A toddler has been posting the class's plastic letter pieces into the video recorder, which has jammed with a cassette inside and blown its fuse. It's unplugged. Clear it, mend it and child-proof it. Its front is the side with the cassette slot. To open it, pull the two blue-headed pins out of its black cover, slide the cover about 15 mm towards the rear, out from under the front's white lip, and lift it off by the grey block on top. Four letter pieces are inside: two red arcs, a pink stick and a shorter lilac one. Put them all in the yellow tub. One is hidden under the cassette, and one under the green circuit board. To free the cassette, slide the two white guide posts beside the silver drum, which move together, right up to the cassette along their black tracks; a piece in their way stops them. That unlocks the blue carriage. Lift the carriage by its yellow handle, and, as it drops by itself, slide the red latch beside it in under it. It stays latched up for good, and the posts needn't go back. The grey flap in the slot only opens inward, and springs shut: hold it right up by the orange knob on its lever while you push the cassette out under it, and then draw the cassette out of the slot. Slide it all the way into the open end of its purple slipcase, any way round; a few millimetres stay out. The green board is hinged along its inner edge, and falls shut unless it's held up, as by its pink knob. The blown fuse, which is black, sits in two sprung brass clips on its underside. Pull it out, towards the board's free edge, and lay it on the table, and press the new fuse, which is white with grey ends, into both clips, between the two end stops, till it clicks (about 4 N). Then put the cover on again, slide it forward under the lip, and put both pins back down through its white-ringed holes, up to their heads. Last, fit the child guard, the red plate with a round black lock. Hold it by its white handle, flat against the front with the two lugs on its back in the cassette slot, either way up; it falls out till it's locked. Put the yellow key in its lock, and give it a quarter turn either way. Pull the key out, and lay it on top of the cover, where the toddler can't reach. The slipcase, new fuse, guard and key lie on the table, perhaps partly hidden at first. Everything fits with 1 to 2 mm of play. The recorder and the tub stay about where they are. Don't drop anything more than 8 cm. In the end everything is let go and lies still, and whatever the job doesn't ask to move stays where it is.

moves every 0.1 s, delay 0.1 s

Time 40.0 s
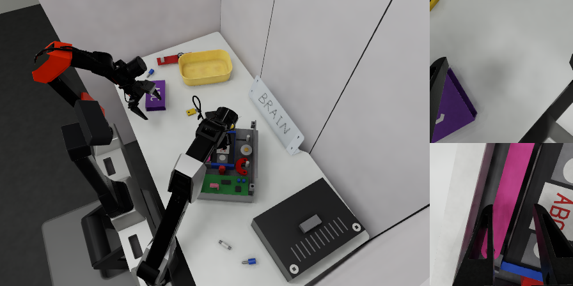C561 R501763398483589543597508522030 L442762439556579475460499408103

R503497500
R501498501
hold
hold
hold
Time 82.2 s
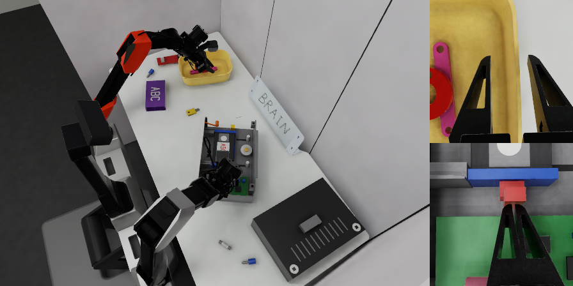C561 R511766371504571570600500494000 L502768497563577509515499401029

L508492473
L509495470499500500500
L512495461
L509496471
L509497472501502500500
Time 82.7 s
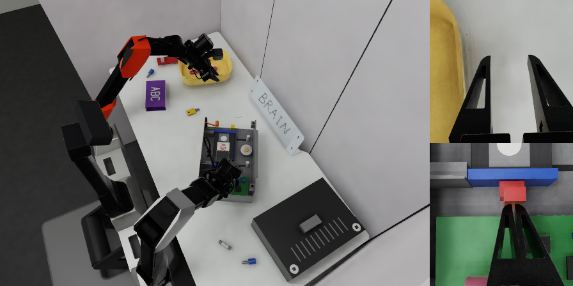C561 R511766371504571570600500494000 L507765480563577507514498401029

L511498470
L514498462
L510499471
L511500472501503499500
L512503470
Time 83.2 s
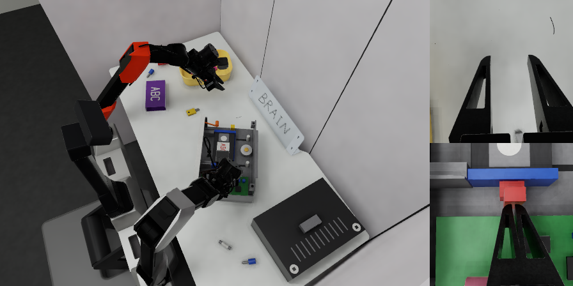C561 R511766371504571570600500494000 L512762467565576508512500401029

L515504463500503499500
L512503472500503499500
L511503474501502499500
L514503470501502498500
L516503462500504497500
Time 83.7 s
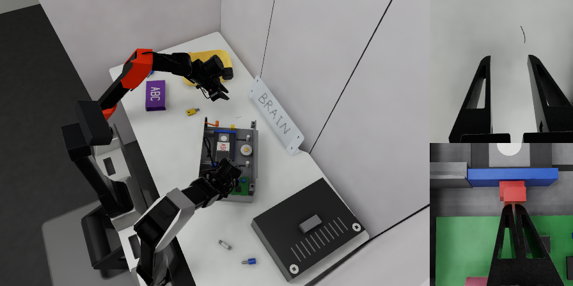C561 R511766371504571570600500494000 L518763454566574507510501400029

L512504471500503498500
L511505474500503498500
L514504470500503497500
L515504464500504496500
L511505471500503498500
